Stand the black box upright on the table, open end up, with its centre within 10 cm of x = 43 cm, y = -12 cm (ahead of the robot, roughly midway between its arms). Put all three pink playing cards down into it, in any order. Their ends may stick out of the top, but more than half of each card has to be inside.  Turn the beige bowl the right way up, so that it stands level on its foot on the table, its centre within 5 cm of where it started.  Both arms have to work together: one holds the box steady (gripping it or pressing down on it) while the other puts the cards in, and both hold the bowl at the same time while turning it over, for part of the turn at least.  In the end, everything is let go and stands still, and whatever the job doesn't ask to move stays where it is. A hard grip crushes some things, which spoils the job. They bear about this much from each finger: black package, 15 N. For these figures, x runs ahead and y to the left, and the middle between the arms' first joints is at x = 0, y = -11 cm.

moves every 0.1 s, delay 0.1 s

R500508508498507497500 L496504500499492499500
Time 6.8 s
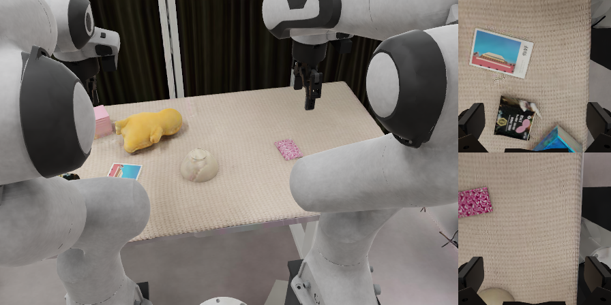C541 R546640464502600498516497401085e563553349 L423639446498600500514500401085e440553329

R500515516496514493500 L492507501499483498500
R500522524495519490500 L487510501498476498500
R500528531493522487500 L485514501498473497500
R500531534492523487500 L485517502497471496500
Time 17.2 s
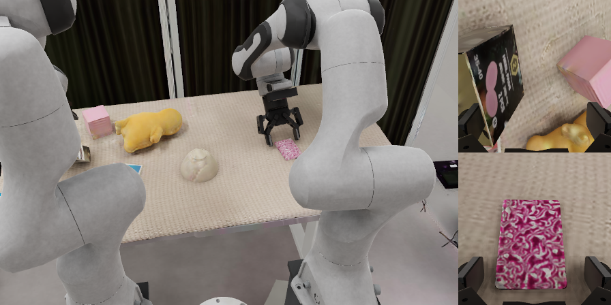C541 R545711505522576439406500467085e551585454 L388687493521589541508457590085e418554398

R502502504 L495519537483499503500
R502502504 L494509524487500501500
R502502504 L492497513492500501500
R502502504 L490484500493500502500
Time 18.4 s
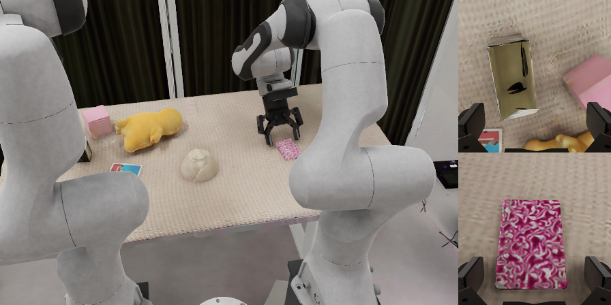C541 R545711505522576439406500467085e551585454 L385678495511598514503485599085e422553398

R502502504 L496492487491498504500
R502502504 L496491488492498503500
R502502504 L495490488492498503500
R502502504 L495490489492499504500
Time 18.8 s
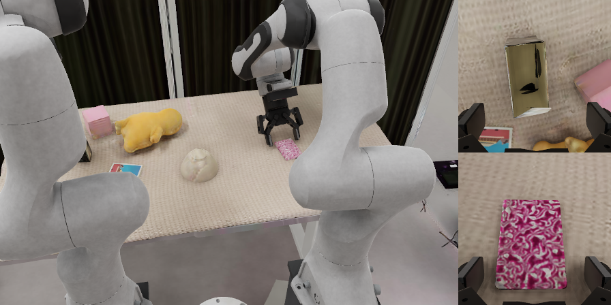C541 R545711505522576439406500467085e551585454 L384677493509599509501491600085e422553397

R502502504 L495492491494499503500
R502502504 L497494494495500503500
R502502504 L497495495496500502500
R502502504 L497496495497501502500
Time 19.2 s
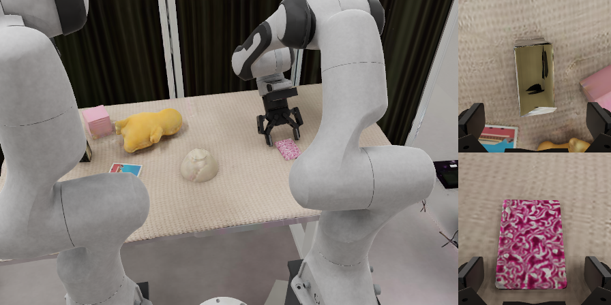C541 R545711505522576439406500467085e551585454 L384676491508600506499494600085e423552396

R502502504 L497496496497501502500
R502502504 L496496496497501502500
R502502504 L497496497498501502500
R502502504 L499497499
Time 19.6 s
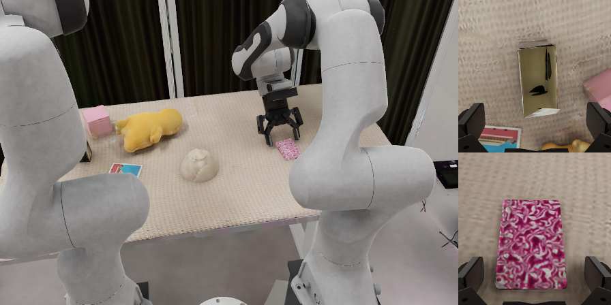C541 R545711505522576439406500467085e551585454 L383675490507600504500496600085e423552396

R502502504
R502502504
R502502504
R502502504
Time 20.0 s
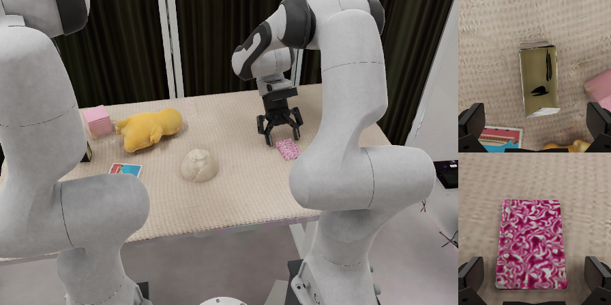C541 R545711505522576439406500467085e551585454 L383675490506600504500496600085e423552396

R502502504
R501496502 L495515503500497500500
R500490500 L490528508500494500500
R501490501500500500500 L490540508500494500500
R503490501 L491549510500495500500
R503491500 L494551511501496499500
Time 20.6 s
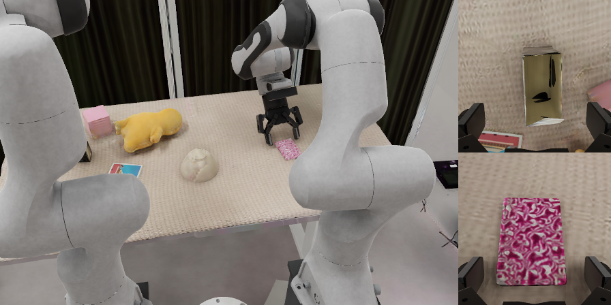C541 R545710506522577440406500467085e551585454 L382679490505600502497498600085e422554398

R503493498 L496548511502497499500
R502493496 L497536512502498499500
R501494496 L498531512
R501494495 L499526512503500499500
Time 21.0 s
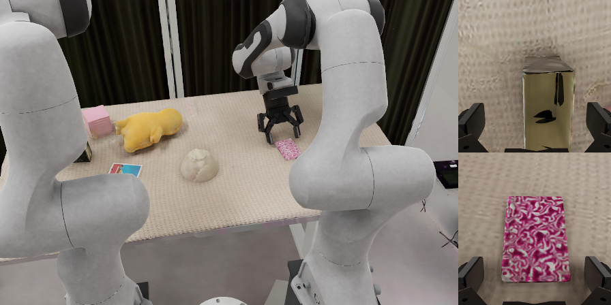C541 R546710507522577440406501467085e551585454 L381692489505600500494500600085e420558406

R501495495 L500524512504500499500
R501495495 L500523511504500499500
R501495496 L500519510503500498500
R501496496 L500518509503501498500
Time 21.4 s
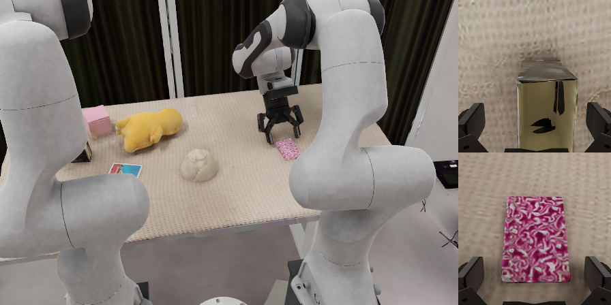C541 R546710507522577440406501467085e551585454 L381697490505600501493499600085e420560409

R501496496 L499516509503501498500
R501497496 L499517510504501499500
R500497497 L499515510504501499500
R500498498 L499515509503501499500
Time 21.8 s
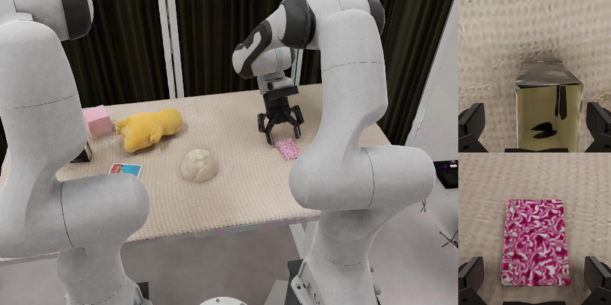C541 R546710506522576439406501467085e551585454 L381699490505600501494499600085e419561410

R500498499 L499515508503501498500
R500498499 L499513509503500498500
R500498499 L498511509504500499500
R500498499 L498509509504501499500
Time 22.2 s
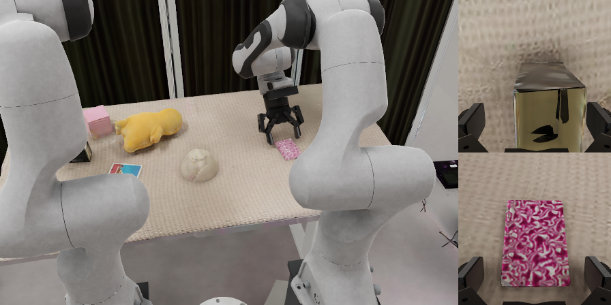C541 R546710506522576439406501467085e551585454 L381701490505600501494500600085e419562411

R500498499 L499508509503501499500
L499508508503501499500
L499508508503501499500
L499508507503500499500
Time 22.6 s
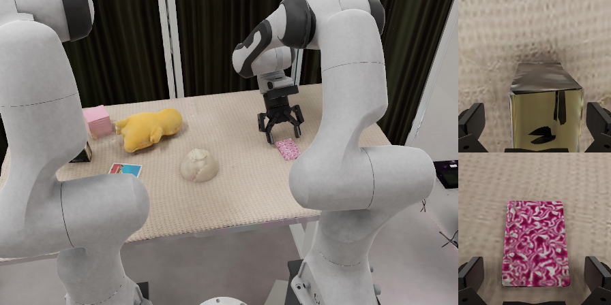C541 R546709506522576439406501467085e551585453 L381701491505600502494499600085e419562412

L498506504
L498503502
L498500501
L499498501
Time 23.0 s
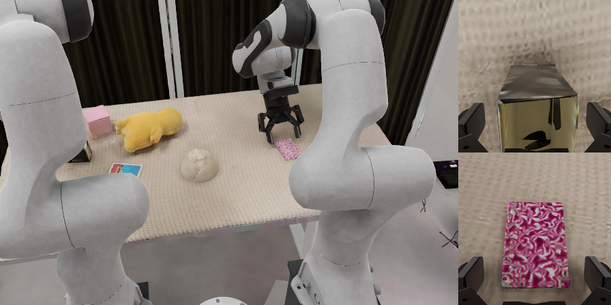C541 R546709506522576439406500467085e551585453 L380703492506600504494497600085e418563413

L501498500
L501498499
L502499499
L501499498
L501499498
L501499498
L501499498
L501499498
L501499498
L501499498
L501499498
L501499498
L501499498
L501499498
L501498499
L501498499
L500498500
hold
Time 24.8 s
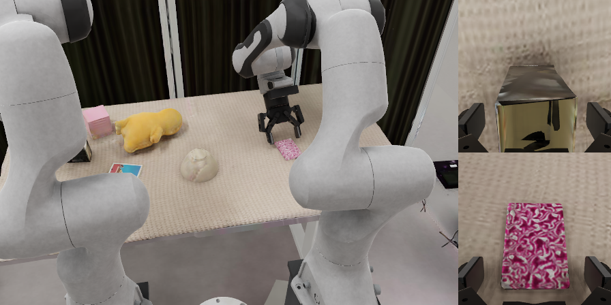C541 R546709506522576439406500467085e551585453 L381703493506600504494496600085e418563413

hold
hold
hold
hold
R500501500500500500469 L500500499499500500460
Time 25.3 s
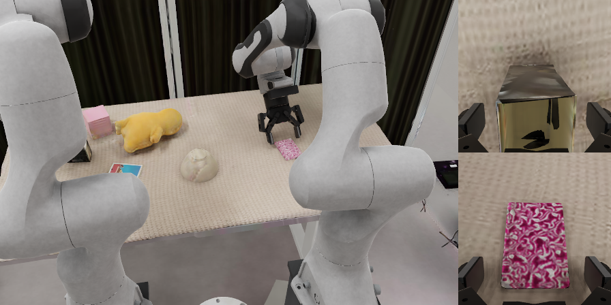C541 R546709506522576439406500467085e551585453 L381703493506600504494496600085e418563413

R500501500500500500469 L500500500500500500460
R500500500500500500472 L500500500500500500462
R500500500500500500482 L500500500500500500471
R500500500500500500492 L500500500500500500480
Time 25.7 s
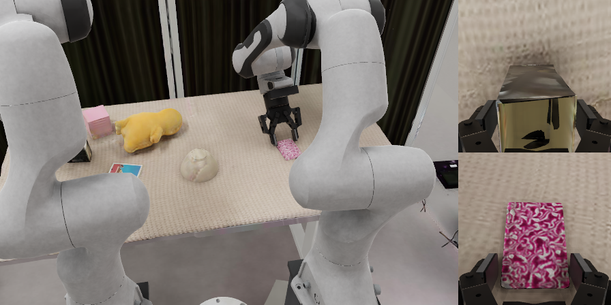C541 R546709506522576439406500467058e551585453 L381703493506600504494496600060e418563413

L500500500500500500489
hold
hold
hold
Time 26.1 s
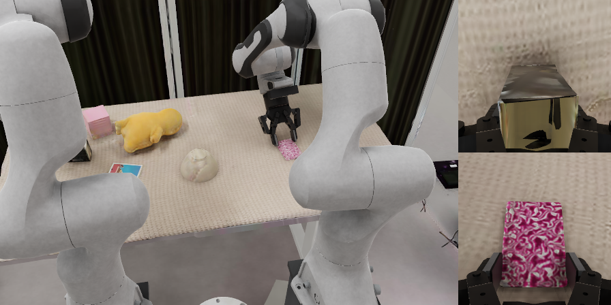C541 R546709506522576439406500467054e551584453 L381703493506600504494496600044e418563413

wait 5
L500504499
L500508499
R500495500 L500511499
R500489500 L500514499
R500480500 L500514500
R500471500 L500515500
R500459499503497506500 L500510500
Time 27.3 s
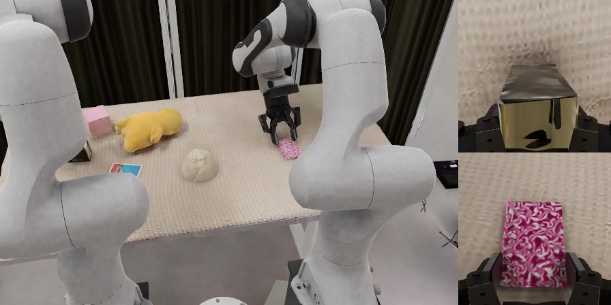C541 R546707507522577440406501467054e551582452 L381703492506600504493496600044e418563413

R500449496505495512500 L500505500
R500454493505495513500 L500504500
R499455492507494516500 L500499500
R497459492509492519500 L500494500
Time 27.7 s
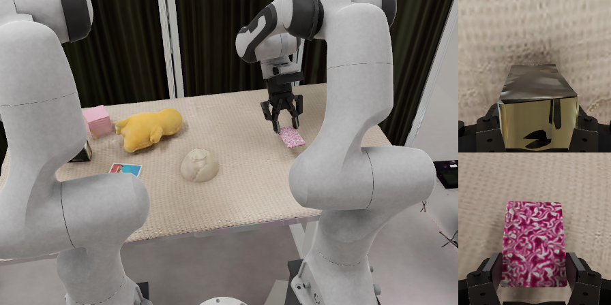C541 R547695508516582446408493462054e554574446 L381703492506600504493496600044e418563413

R496466492511491522500 L500485500
R496469491512490523500 L500476500
R497476490512490522500 L499463500499504500500
R496481490511491521500 L499453499499508500500
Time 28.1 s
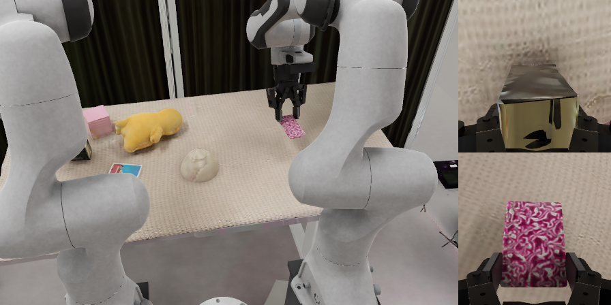C541 R546687509504589455414481453054e557565437 L381700493506600504493496600044e419562411

R496486491509492517500 L498454499499509501500
R495489492508492517500 L499451499500511501500
R494491494509492517500 L500451499500513502500
R494492495508493516500 L500458499499512502500
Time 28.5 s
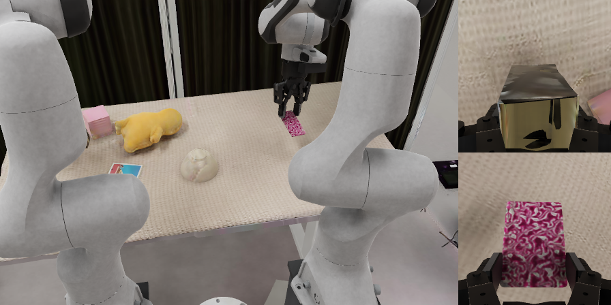C541 R546683508491593464422471444054e560559430 L382687493508600504500496600044e421557405

R495492495508493516500 L512464499499514502500
R494491495509492516500 L523470500499516502500
R494491496509492515500 L529475500499516502500
R494491496509492515500 L537481499499516503500
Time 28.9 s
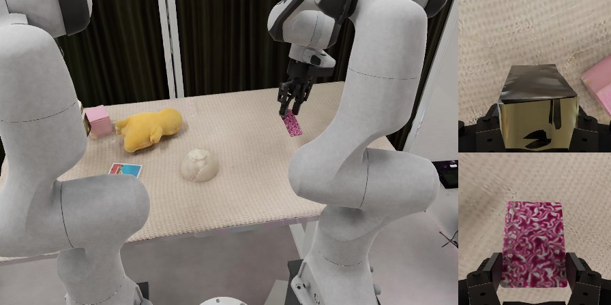C541 R546682508477593472433464435054e563557426 L388676493509600504514495599044e424553398

R494491497509493516500 L541485498499517503500
R494491497509493516500 L542487497499517503500
R495492497506495511500 L543490497499516502500
R495494497504496507500 L542491497499516502500
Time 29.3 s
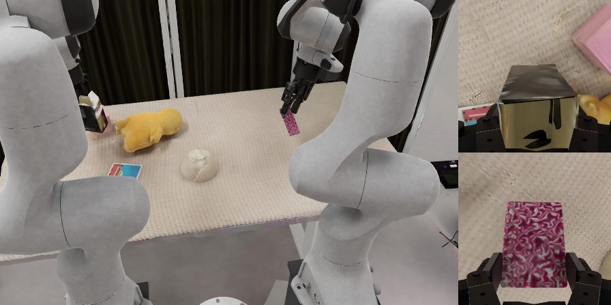C541 R546681507467592477441461429054e564555423 L400672494509600502526495596044e427551395

R493495498502498504500 L542492497499516503500
R491495499502498503500 L528494496500512503500
R492496499 L528494497500512503500
R493496499 L530495497500513503500
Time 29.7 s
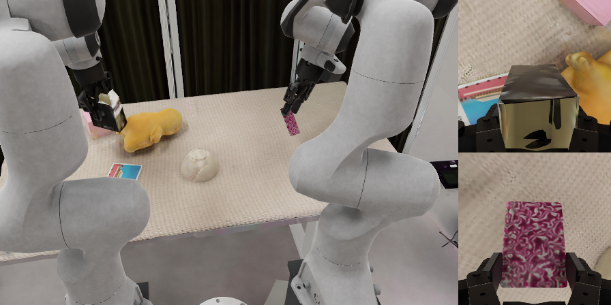C541 R546680507464591478444461427054e564555422 L414671494510600501538496592044e430550392

R495496499 L536495498500514503500
R497497499 L529496499500512503500
L532496499500512503500
L533496500500513503500
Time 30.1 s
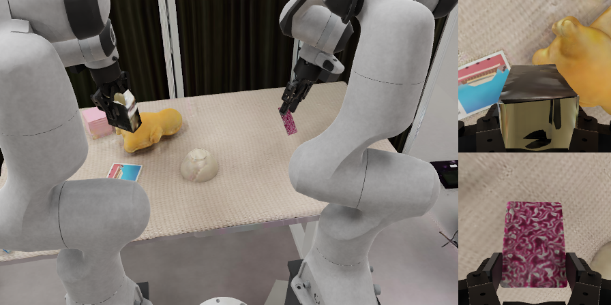C541 R544679507463591479445461426054e564554421 L426670494510600500548495587044e432549391

L537497500500514503500
L529497500500512503500
L531497500500512503500
L532497500500512503500
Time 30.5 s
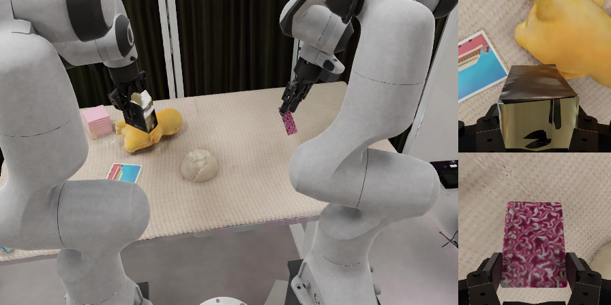C541 R544679507463591479445461426054e564554421 L437670494510600499557495582044e434549391

L537498500500514503500
L529498501500512503500
L531498502500512503500
L533499503501513503500
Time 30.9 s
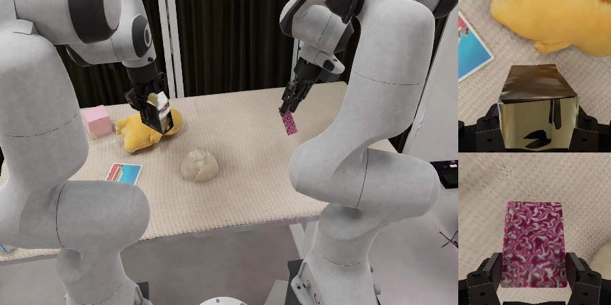C541 R544679507463591479445461426054e564554421 L450670493510600498566495575044e437549391

L538499505501514503500
L529499506501511503500
L531500508501512503500
L533502510501512503500
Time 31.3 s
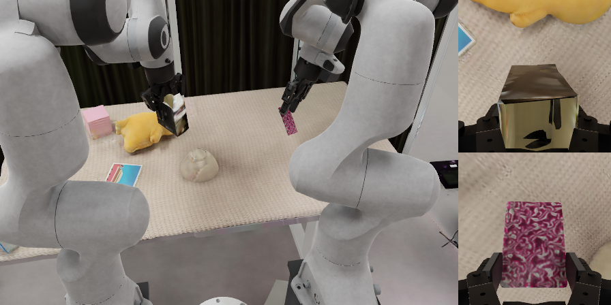C541 R544679507463591479445461426054e564554421 L461670491509600497573495568044e439549391

L538504512500514503500
L529504512500511503500
L532506513500512502500
L534508514500513502500
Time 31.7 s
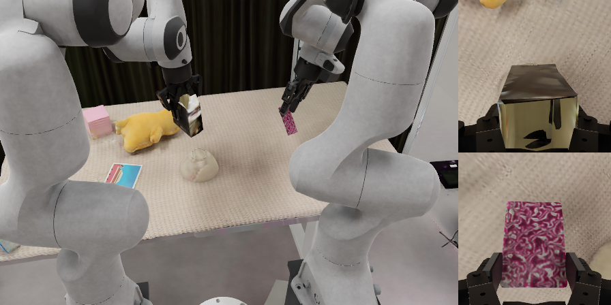C541 R544679507463591479445461426054e564554421 L471670491509600497579495561044e441550392

L539509514500514502500
L544511514500515503500
L547513514500516503500
L545514514500516502500
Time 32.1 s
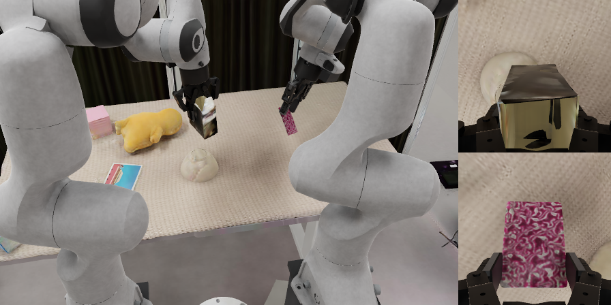C541 R544679507463591479445461426054e564554421 L483672491508600496586495551044e443552395

L542520515500517502500
L540525515500517502500
L534527516500516502500
L525536516501515501500
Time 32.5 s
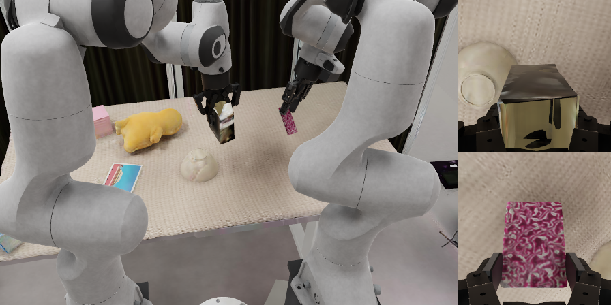C541 R544679507463591479445461426054e564554421 L497677490506600494593496536044e447555402

L517544517501514501500
L510544517502513500500
L506544517502511500500
L505540516502510500500
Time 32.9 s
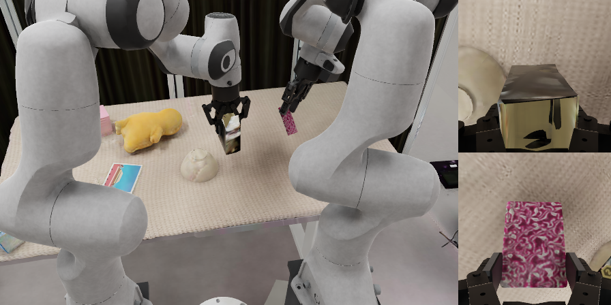C541 R544679507463591479445461426054e564554421 L501687490505600493596497527044e450559408

L504534516503509500500
L503528516503508500500
L503523516503507500500
L503517516503506501500
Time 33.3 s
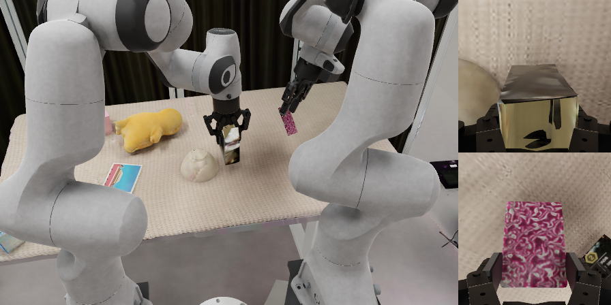C541 R544680507463591479445460426054e564554421 L501696490505600492598497520044e451563413

L502515516503505501500
L502513516503504500500
L503514516503503500500
L503513515503502500500
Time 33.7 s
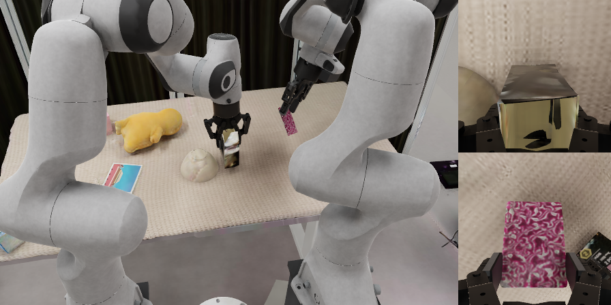C541 R544679507463591479445461426054e564554421 L501700491505600492598497518044e452565415

L503514515503502500500
L503514514503502501500
L503511514503503501500
L503509514503503501500
